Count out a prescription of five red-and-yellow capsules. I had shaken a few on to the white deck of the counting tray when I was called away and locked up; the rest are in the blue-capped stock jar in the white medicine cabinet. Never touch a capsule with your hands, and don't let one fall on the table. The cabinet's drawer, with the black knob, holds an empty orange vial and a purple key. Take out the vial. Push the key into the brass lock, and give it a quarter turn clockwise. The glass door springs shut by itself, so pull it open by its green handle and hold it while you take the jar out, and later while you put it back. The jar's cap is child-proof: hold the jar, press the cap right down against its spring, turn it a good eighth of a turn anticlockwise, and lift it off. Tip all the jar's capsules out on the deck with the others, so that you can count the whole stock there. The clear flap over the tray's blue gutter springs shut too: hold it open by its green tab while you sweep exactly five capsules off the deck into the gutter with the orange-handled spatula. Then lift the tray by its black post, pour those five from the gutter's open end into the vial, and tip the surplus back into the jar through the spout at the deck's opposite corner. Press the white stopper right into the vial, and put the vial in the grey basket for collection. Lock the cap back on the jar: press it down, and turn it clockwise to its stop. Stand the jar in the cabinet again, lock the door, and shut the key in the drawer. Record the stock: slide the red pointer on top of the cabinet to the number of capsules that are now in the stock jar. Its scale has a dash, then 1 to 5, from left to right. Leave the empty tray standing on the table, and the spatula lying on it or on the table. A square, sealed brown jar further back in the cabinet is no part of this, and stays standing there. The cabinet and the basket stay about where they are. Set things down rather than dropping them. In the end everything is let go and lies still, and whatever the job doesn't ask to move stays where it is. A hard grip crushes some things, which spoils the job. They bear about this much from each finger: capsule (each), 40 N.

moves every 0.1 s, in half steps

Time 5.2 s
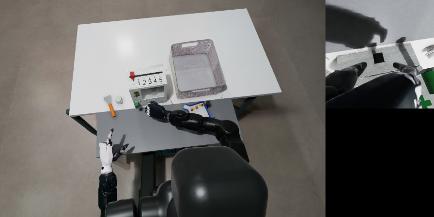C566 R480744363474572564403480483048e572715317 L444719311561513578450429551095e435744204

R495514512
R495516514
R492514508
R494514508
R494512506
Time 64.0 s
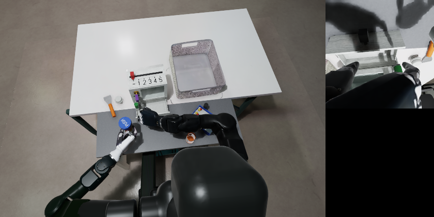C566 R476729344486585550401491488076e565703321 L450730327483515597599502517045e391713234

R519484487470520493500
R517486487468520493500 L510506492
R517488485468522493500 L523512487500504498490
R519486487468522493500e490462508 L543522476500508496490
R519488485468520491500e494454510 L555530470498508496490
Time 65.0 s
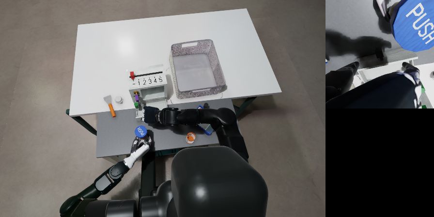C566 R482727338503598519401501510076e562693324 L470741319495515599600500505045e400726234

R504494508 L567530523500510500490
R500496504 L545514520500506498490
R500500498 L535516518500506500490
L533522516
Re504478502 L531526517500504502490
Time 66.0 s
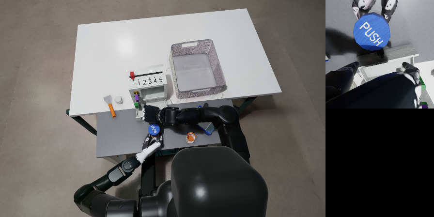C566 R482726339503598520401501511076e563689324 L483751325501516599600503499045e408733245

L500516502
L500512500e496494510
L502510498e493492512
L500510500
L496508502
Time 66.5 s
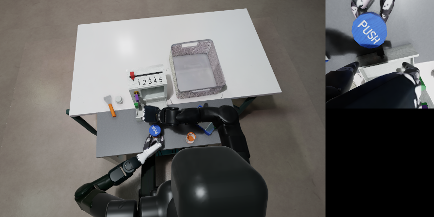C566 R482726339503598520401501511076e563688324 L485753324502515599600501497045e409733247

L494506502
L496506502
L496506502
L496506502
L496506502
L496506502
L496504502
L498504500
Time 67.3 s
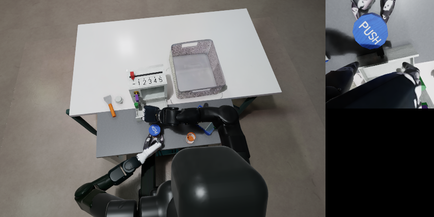C566 R482726339503598520401501511076e563688324 L485753325502514599600501498045e409733247

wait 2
R503500486
R505500474
R508502454
R511504442
R508504458
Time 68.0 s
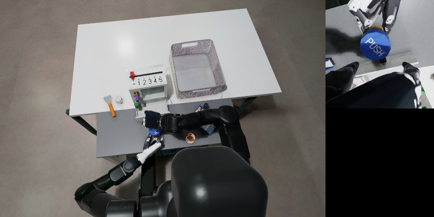C566 R483726331502598519401500511076e564689324 L485753325502514599600501498045e409733247

R506512466
R507520468
R508524464
R505516476
R500516490
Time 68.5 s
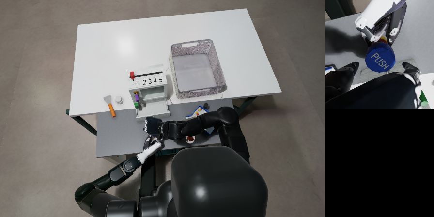C566 R485729325503598520401500511076e564691324 L485753325502514599600501498045e409733247

R500520500
R500522500
R500520500
R500518500
R500518500
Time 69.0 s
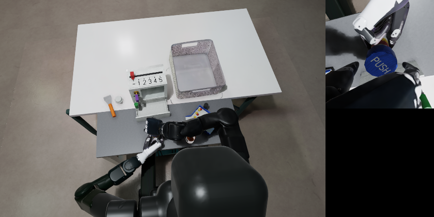C566 R485733325503598519401501512076e565694324 L485753325502514599600501498045e409733247

R500516500
R498514500
R498510500500498500460e498520496
R498506498500498500460e498518496
R500504496498498500460
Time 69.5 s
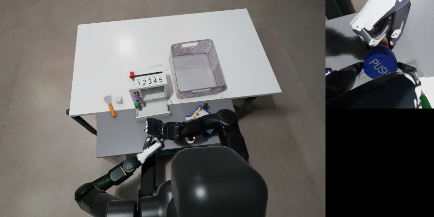C566 R485734326502598520401500511060e565696323 L485753325502514599600501498045e409733247

R500504496500498498460
R500504498500498498460
R500504498500500498460
hold
hold
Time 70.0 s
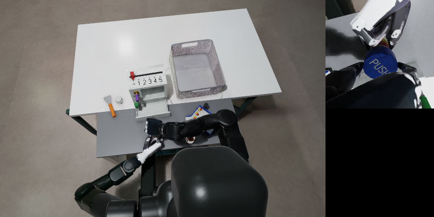C566 R485734326503598520401500511060e565697323 L485753325502514599600501498045e409733247

hold
hold
R500508498
R500512500
R500518498
R502520500
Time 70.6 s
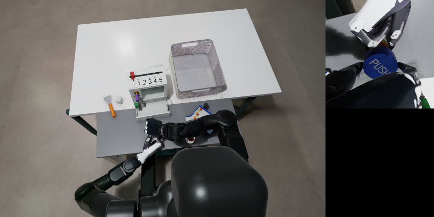C566 R485735326502598521401500511060e565698323 L485753325502514599600501498045e409733247

R502516500498482500490
R504514498498466500490
R508514500496462498490
R508514498496462496490
R508512498498460496490
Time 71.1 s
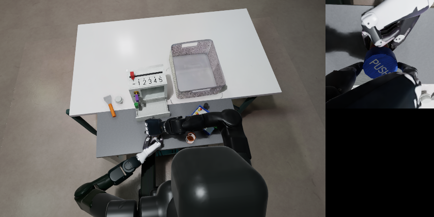C566 R484736326495598521402499482060e569695323 L484753325501514599600501499045e408733247

R508512498498460496490
R506512500498460496490
R506512500498460496490
R506512500500460496490e484372509
R508510502502460494490
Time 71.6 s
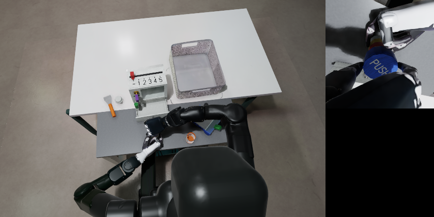C566 R483736327486598516413495451060e569681324 L483753325500514599600502499045e408732247

R512508503506458490490 L504500498
R512508503506456490490 L504500498
R510502500508456490490 L504500498
R508496498508456490490 L504500498
R506488498506472490490e427438469
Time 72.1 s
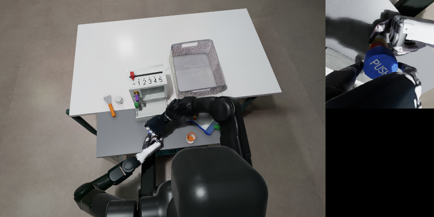C566 R483735326481598512434497425060e553656320 L483753325501514599600502498045e408732247

R506482500504490492490e453450474
R504478500504496494490
R504476500
R502480498
R502488498e490482490
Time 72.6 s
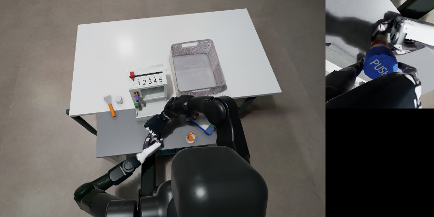C566 R484732326485598513437500423060e547650317 L484753325502514599600502498045e408732247

R502492500e490486492
R504494502
R502496500
R502496500
hold
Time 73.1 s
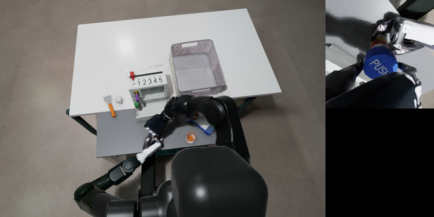C566 R484732326485598513437500422060e547648316 L484753325502514599600502498045e408733247

hold
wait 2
R508478500
R518458499502498502490
R542462498504498504490
R564478495504498506490e546458490
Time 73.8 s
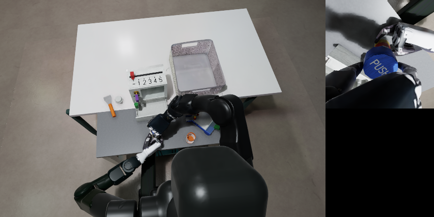C566 R489727325483598514439501421060e551644315 L484753325502514599600502498045e408732247

R560490497502500506490e540470492
R558514495
R552528490 Le494492510
R553536488498502502490 Le493492512
R539552488496504500490
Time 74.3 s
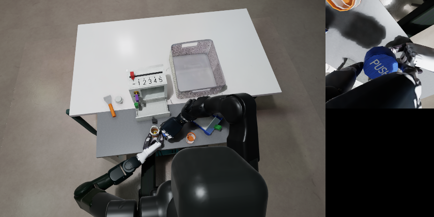C566 R503732323482597515439501421060e560643316 L484753325501514599600501498045e408732248

R525564487496504500490
R521574481494504498490e525564529
R515580479494502496490e521572529
R507580478494502498490
R503562486
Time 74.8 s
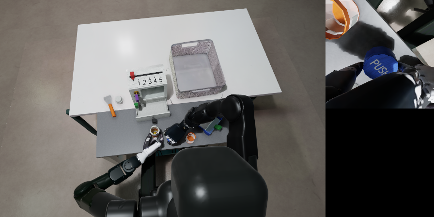C566 R507748319484598514438501422060e564655321 L484753325502514599600501498045e408732248

R498546490
R496538498
R496528500e512536509
R498522500e514532509
R496510498498502500525
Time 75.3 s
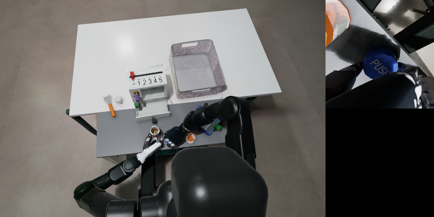C566 R507755318484598513438500421060e564662323 L484753325502514599600501498045e408732248

R500506502498502498525
R502504502500502498520
R500502502500500500505
hold
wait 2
R504472496
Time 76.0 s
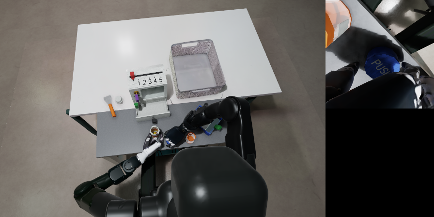C566 R507755319485598513438501422074e565662323 L484753325502514599600501498045e408732249

R508442492
R520424505504512502505
R529420519506522502505 Le496494508
R531436521506520502500 Le496494508
R541450530508522502505 L500480500
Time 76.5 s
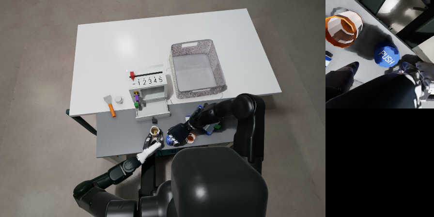C566 R513742319486598515430501429077e573651319 L484753325502515599600501498045e407731249

R552458534508526502505 L500462500
R564460539508530502500e587476474 L498448502
R541472528506520502500e565488483 L500456506
R543480524504520504500 L515456513502502492490
R555486525504522502500 L531456515497502488490
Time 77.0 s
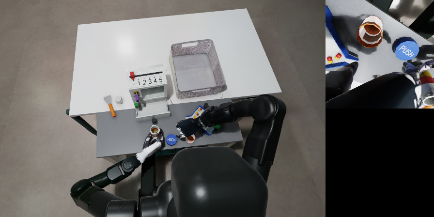C566 R524736326489597522418504443078e587646315 L485748324503520598600500497045e406729251

R571484531504528502500 L541442518497502484490
R551488526504520502500 L533450516501500486490
R551492524506520502506e563508477 L543454518501502488490
R561496525506524500506e573516473 L557458521497502488490e534510552
R575498527504528502505 L571448523499504484490
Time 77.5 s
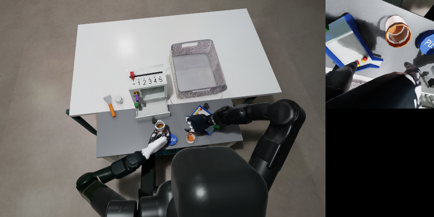C566 R538734332493596528409505460082e601647309 L495740328505525597600491497045e411730259

R557500519502520502500 L555454519503504486490
R557504517504520500500 L555460517498506490490
R565508517504522500500 L561464517492506492490
R577512520504526500500e570528461 L573454521494506490490
R559508515504522500500e559528469 L559456517500506492490e535488562
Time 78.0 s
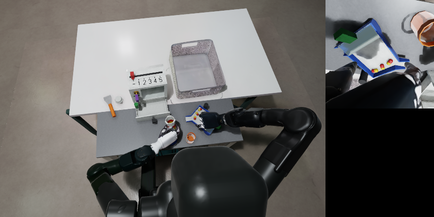C566 R553735337499595531403507477082e613650303 L508735331511532594598484494045e420732271

R558510511502522502500 L559464513496506494490e535480566
R566514511504524502500 L567472513492508494490
R575516515506526500500 L577468514490510494490
R560514511502520500500 L560472509494508496490e539478558
R558512511504522500500e544528466 L560476507494506494490e541476558
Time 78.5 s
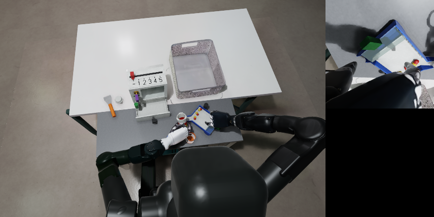C566 R567738339504594534400507494082e623654296 L522732332518541589597480489045e430729283

R567512515506526500500e548532460 L570486505488506493490
R579518514504530502500 L582490504484506493490
R558514509502520502500 L560484501490504494490
R546506510504516500500 L558492495490504494490e546484534
R545502512504518500500 L564502493484502491490e553488532
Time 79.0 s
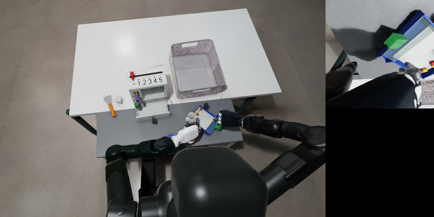C566 R580741342509593535401506510082e631658289 L536734332523553582596474489045e441728291

R551502514504520500500 L574506493482502493490
R546504510504518500500e521514475 L581502490480502489490
R534502508504514500500e517514481 L575502489483502487490
R524502505502510500500 L562502491486500489490
R520502507502508500500 L550500494488498491490
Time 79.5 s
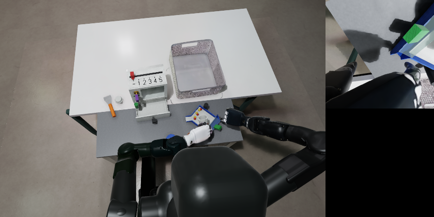C566 R588742343514593535402506521082e634660285 L551738329528563572594468492045e454729293

R512498507 L530494495494498494490
R506498504 L526492499496500494490
R502498502 L524494503494498494490
R502498504 L526492503494498494490
R502498504 L524488501496498494490
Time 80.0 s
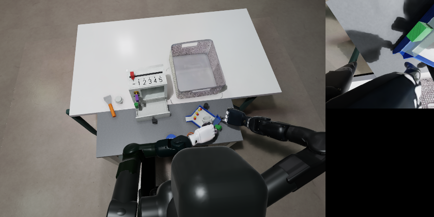C566 R589742344514592536403506522082e634660285 L557739328529567568594465494045e459730293

R500498504 L520490501496500494490
L520490501496500494490
L518490503498498494490
L518488501498498494490
L514488501
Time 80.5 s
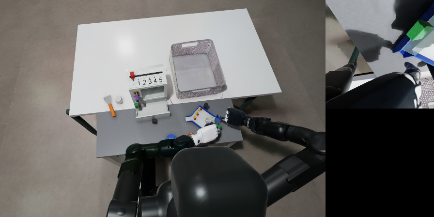C566 R589742344514592536403506523082e634660285 L561739328531568566593463495045e463731292

L508490502
L504490502
L502490502
L502490502e500492508
L502490504e500492508
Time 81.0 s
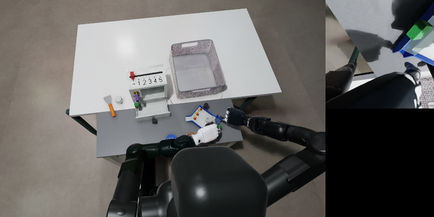C566 R589741344514592536403506523082e634660285 L561738328532568566592461496045e463730292

L500494504
L500496502
hold
hold
hold
hold
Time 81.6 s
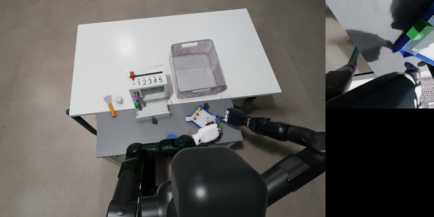C566 R589741344514592536403506523082e634660285 L562737328532568566592461496045e463730293

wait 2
L502502500484502495490
L502504500470502489490
L502502502467500484490
L502506498465500484490
L500510496463500484490
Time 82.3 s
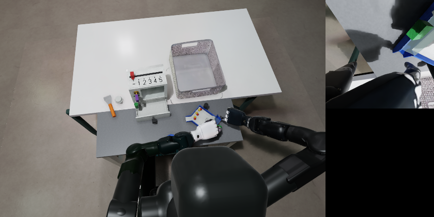C566 R589741344514592536403506523082e634660285 L562738328540579547587452506045e463731292

L500510498465500484490
L500508500465500482490
L500508500465500482490
L500510502465500484490e496502498
L500512502463500484490e496500502
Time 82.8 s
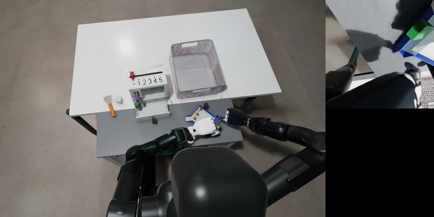C566 R589741344514592536403506523082e634660285 L562740327552583520580444523045e463732290

L498510506465498484490
L496508510467498484490
L496504508465500482490
L494504510465500484490e494494508
L496502510471500487490e491490512
